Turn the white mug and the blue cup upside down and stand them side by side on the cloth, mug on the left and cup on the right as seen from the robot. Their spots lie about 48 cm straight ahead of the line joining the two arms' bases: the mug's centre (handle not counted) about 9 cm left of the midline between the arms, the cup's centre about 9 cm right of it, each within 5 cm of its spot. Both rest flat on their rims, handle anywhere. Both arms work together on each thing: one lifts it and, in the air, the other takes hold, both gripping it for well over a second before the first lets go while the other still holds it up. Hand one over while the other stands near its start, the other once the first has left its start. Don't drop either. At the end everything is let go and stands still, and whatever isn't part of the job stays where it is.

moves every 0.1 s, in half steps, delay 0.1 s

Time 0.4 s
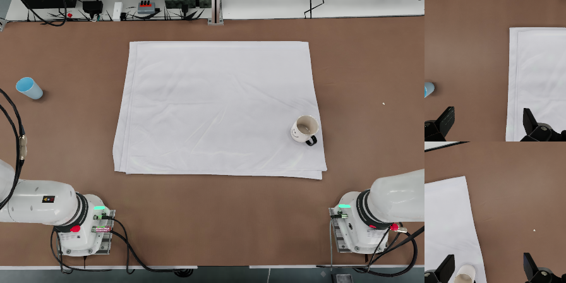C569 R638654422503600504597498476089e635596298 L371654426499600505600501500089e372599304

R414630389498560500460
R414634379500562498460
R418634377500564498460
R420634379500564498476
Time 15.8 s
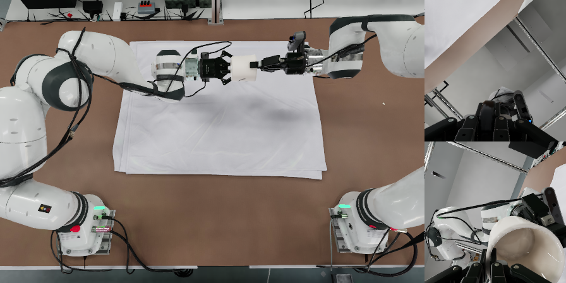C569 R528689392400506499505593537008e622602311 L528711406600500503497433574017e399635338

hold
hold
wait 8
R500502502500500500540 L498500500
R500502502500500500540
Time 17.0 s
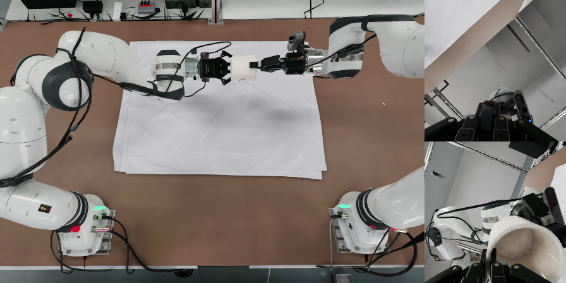C569 R528689392400506499505593537008e622602311 L528711406600500503497433574017e399636338

R500502502500500500540 L492500500
R500504500500500500540 L490494500
R502508498498500500540 L472486498
R502508498498500500540 L452480497
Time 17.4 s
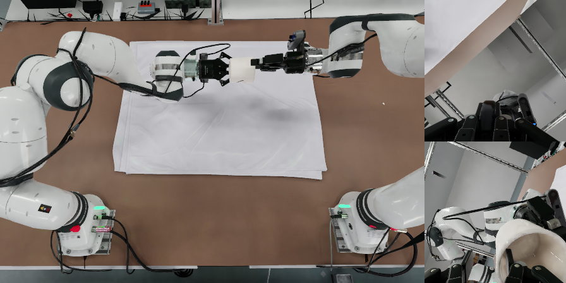C569 R528688393400506499505592538060e622602310 L526714406600501503499433574017e398636338

R502508498498500500529 L426484495502498504490
R502508498498500500517 L408486492502498512490
R502508498 L398500488501500536490
R502508498 L398512482501500558490
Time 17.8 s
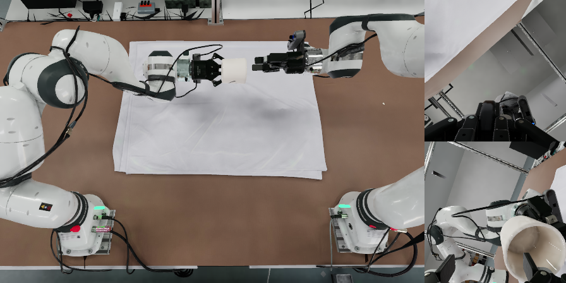C569 R528688392400506499505592538089e622602310 L513719408599511502506433574017e395631336

R500506498 L398530482499500582490
L400536480500498596490
L402542480500496602490
L404546480502496604490
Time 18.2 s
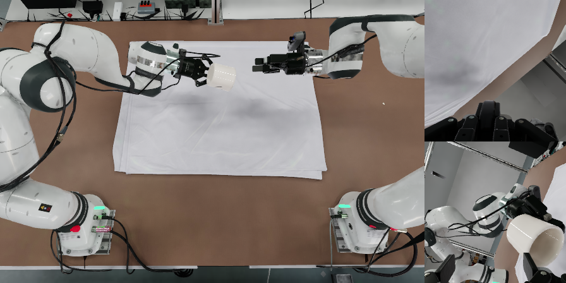C569 R528689392400506499505593537089e622602311 L497730406581559498541446574017e397621327

L404552482502496602490
L404554488504496598490
L430534495505494568490
L432534499507494566490
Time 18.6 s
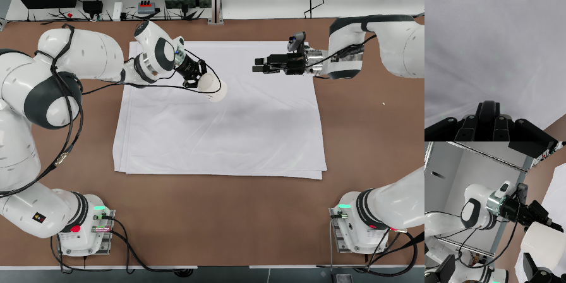C569 R528689392400506499505593537089e622602311 L483740404542591498562473573017e405617319

L426540499505498574490
L420546499503498572490
L432546505503498562490
L462536511503498538490
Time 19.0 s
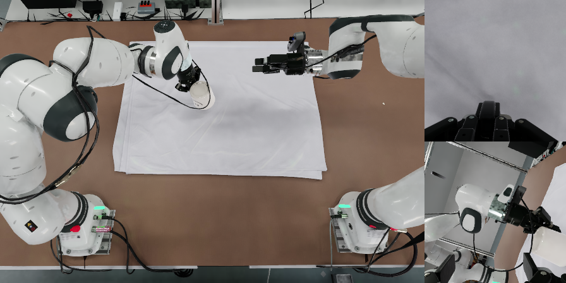C569 R528689392400506499505593537089e622602311 L470747402508600498568496573017e412619316

L480526514504498520490
L498512516502500506490
L506500514
L512492512
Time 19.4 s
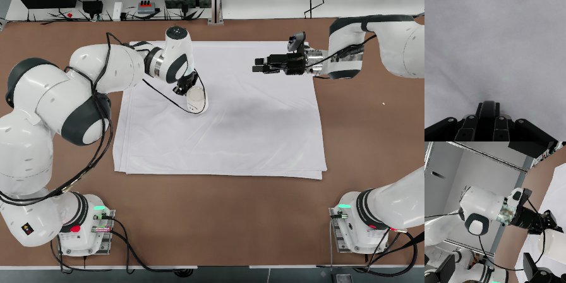C569 R528689392400506499505593537089e622602311 L465754402498600498568502574017e416622316

L516488510
L516490510
L516492510
L518494510
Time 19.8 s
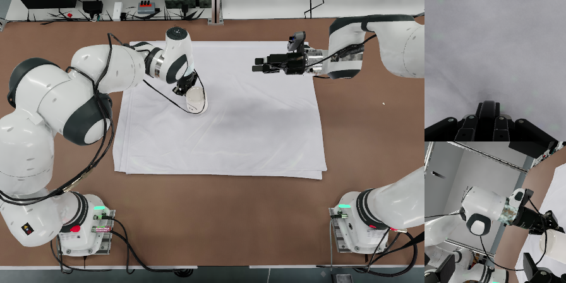C569 R528689392400506498505593537089e622602311 L465754402498600498568503574017e417623316

L518496510
L518496512
L520496512
L520496512
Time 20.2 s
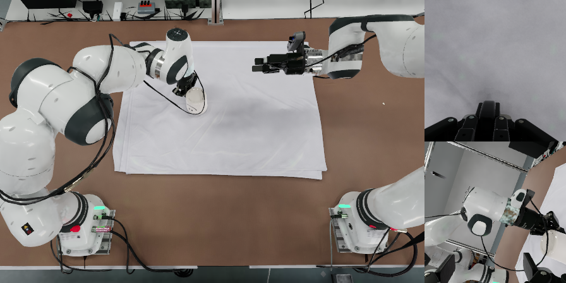C569 R528689392400506498505593537089e622602311 L465756402497600498568504574017e417623316

L522496512504500496490
L522498514504500494490
L522500512504500494490
L520504512504500494490
L520506512504500494490
L520508512504500494490
L520510512504500496490
L520510512504500496490
L520510512504500496490
L520510512504500496490
L520510512504500496490
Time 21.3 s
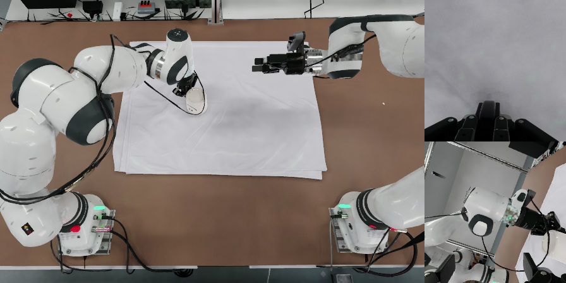C569 R528689392400506498505593537089e622602311 L465756403498600499568503574017e417624317

L520508508
L516506504
L512506498
L510506496
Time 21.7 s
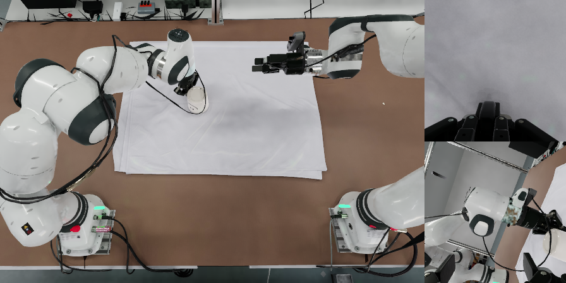C569 R528689392400506498505593537089e622602311 L467757404498600500568501573017e418625317

L506506494
L506506494
L504506494
L504506494
L502502496500500498529
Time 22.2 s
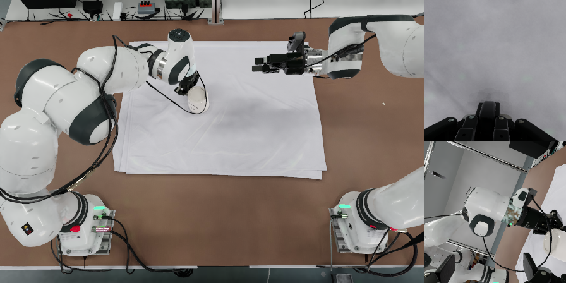C569 R528689392400506499505593537089e622602311 L467757404499600500568501573017e418625317

L498498500500500500529
L498498500500500500530
L496494500500500500519
L488470510500500500505
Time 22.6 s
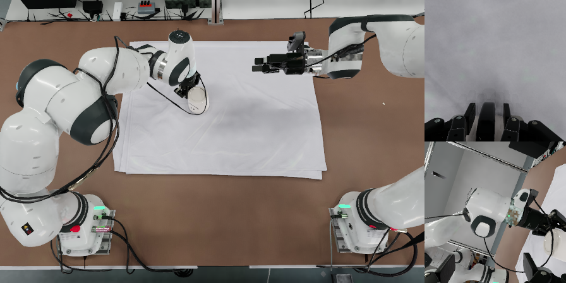C569 R528689392400505499505593537089e622602311 L467759404498600500568501573047e418626318

L482446516
L470402523
L458366525
L448336519
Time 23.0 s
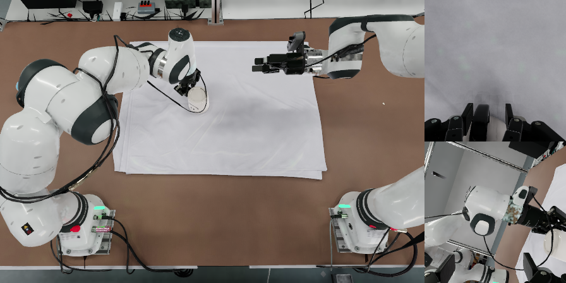C569 R528689392400505499505593537089e622602311 L467750409499600502567499574046e416623316

L442322509
L410346499496506504500
L380378492496508504500
L336424487494512506500
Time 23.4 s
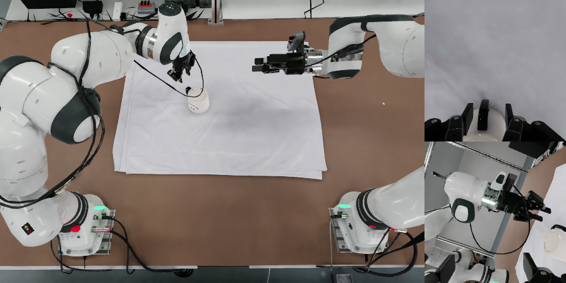C569 R528689392400505499505593537089e622602311 L458731413499600502567499574046e409616314

L302458481494514506500
L282476474492514506500
L280478470494514504500
L286476470496514502500
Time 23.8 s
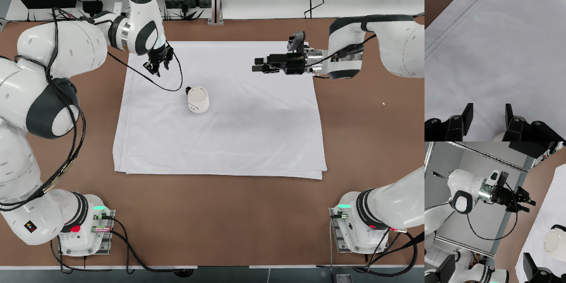C569 R528689392400505499505593537089e622602311 L429730415496600499570503572046e400610312

L292474469496516502500
L297474467496516502500
L298474469496516502500
L300476469496516502500
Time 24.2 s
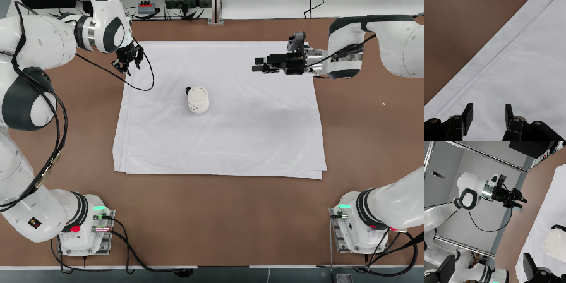C569 R528689392400505499505593537089e622602311 L399729415495600497573506569046e390606312

L302478471496516502500
L304478471496516502500
L304480471496516502500
L306480473498516502500
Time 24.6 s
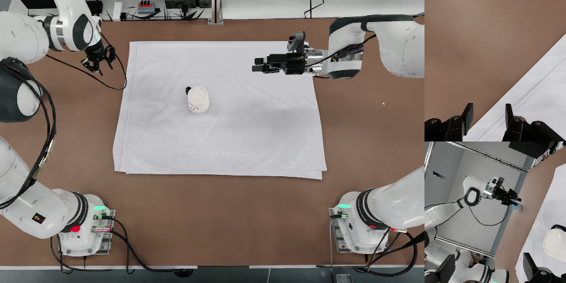C569 R528689392400505499505593537089e622602311 L369729415493600496576508565046e382605313

L308480473498516502500
L308482475496516502500
L308486477496516502500
L308488483494514502500
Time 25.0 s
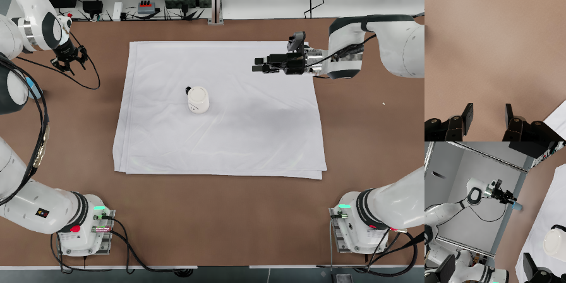C569 R528689392400505499505593537089e622602311 L340728413492600496579509561046e375606315

L306490491494514502500
L310492495494514502500
L314496495492514502500
L338506493492512500500
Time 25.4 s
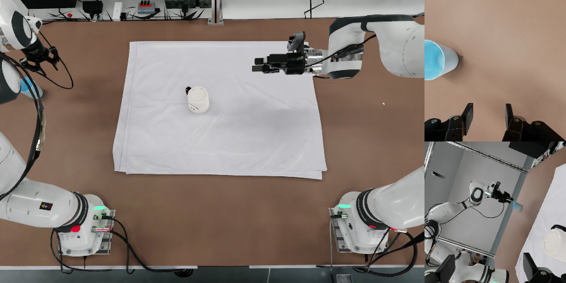C569 R528689392400505499505593537089e622602311 L314728413489599496581511557046e369609319

L358514494492510498500
L404518492494508498500
L442520493494508496500
L478510494496506496500
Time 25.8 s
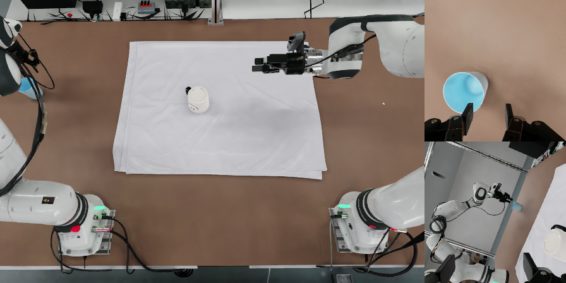C569 R528689392400505499505593537089e622602311 L295733413487599493582514555046e363615326

L494498494498506494500
L500488492500504494500
L498482490500504494500
L496480488500504494500
